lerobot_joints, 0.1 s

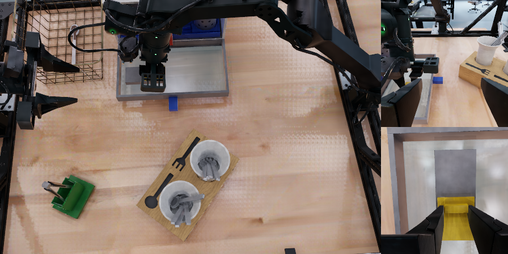R joints -11 143 128 -62 -2 -10, 103 66 60, 1 23 -97, 100 -3 0, 24. L joints 1 27 23 -14 1 1, -6 200 221, -1 -95 -31, -100 1 0, 59. Camera -312 -15 791, 33 -1 -94, -7 -100 -1
{"right_j1.pos": -10.8, "right_j2.pos": 142.8, "right_j3.pos": 128.2, "right_j4.pos": -62.2, "right_j5.pos": -2.3, "right_j6.pos": -9.5, "right_grip.pos": 30, "left_j1.pos": 0.7, "left_j2.pos": 26.8, "left_j3.pos": 22.5, "left_j4.pos": -14.4, "left_j5.pos": 0.8, "left_j6.pos": 0.6, "left_grip.pos": 74}

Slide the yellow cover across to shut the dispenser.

{"right_j1.pos": -10.8, "right_j2.pos": 142.8, "right_j3.pos": 128.2, "right_j4.pos": -62.2, "right_j5.pos": -2.3, "right_j6.pos": -9.5, "right_grip.pos": 18, "left_j1.pos": 0.7, "left_j2.pos": 26.8, "left_j3.pos": 22.5, "left_j4.pos": -14.4, "left_j5.pos": 0.8, "left_j6.pos": 0.6, "left_grip.pos": 75}
